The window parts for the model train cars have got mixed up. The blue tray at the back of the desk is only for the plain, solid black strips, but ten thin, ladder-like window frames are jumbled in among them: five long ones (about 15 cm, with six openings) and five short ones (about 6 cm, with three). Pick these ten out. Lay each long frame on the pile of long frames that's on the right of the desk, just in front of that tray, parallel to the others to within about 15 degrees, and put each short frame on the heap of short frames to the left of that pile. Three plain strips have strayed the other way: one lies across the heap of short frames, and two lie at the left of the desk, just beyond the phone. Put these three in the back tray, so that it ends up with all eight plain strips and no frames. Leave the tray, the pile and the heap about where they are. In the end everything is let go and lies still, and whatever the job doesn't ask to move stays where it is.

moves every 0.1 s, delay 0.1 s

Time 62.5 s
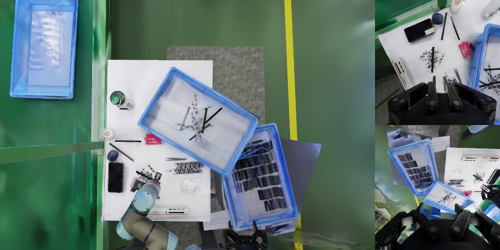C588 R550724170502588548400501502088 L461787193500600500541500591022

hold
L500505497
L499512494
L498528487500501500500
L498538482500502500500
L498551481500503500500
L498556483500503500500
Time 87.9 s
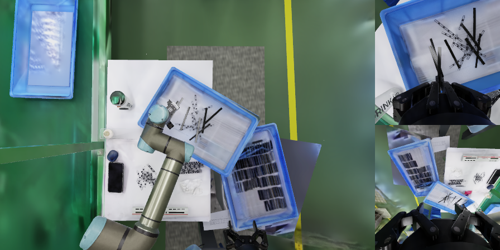C588 R550724170502588548400501502088 L471808271500600500566500425008

L500543499499497501492
L500532499
L500517499
L500509499
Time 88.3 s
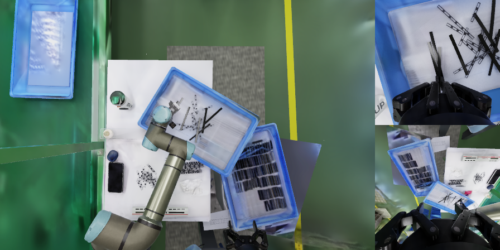C588 R550724170502588548400501502088 L472822272499600500569500428008

L500504499
L500503500
L500503500
L500502499
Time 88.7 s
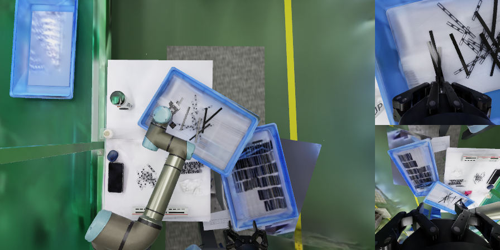C588 R550724170502588548400501502088 L472823271499600500569500428008

hold
hold
hold
hold
R500500500500500500460 L500500500500500500515
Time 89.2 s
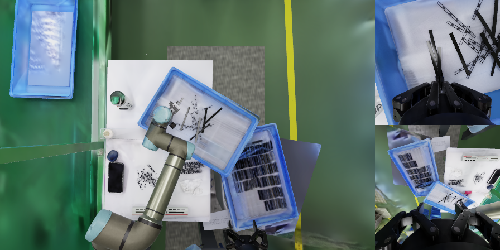C588 R550724170502588548400501502088 L472823271499600499569500428008

R500500500500500500460 L500500500500500500515
R497504507500499500460 L500491500500500500515
R493509513499497500460 L500482500500500500505
R486519528497494500470 L500460501
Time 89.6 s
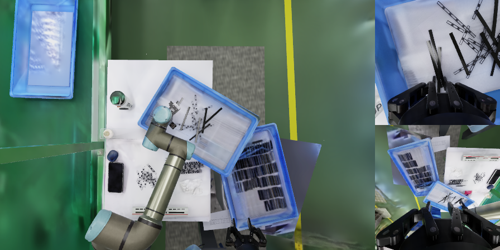C588 R549725171502588548400501501049 L472822271499600499569500428023

R481526538496491500478 L501444501
R475534550495486500494 L495426496
R473537554494483500500 L490419490
R471539556493480499500 L476421476
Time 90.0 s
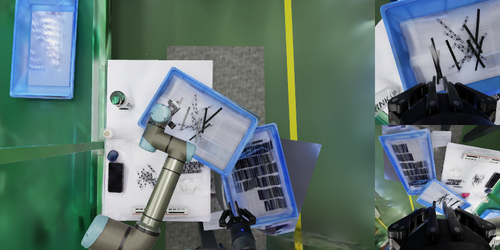C588 R542734185496590544401501488023 L471803270499600499569500428023

R472537556493480498500 L466428466
R472537555493478497500 L453443453
R472536555492477497500 L449451448
R472536555492476497500 L443463443
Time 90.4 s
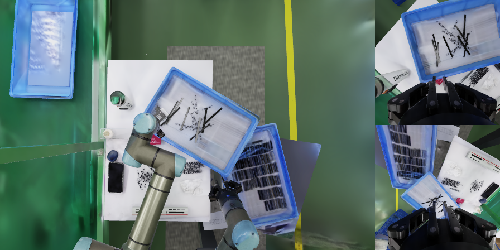C588 R532748205488594533407501463023 L459779257499600499569500428023

R473536555492476496500 L442467442
R473537554493476495500 L440474441
R473537554493475494500 L441476440
R473537554493475494500 L440479440
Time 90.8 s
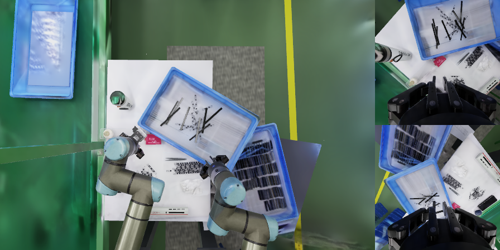C588 R522761225485597520423501437023 L438768236499600499569500428023

R474536554493475494500 L440479439
R473537554494476494500 L440480439
R473537555495477493500 L440480439
R473538556496478493500 L440480439
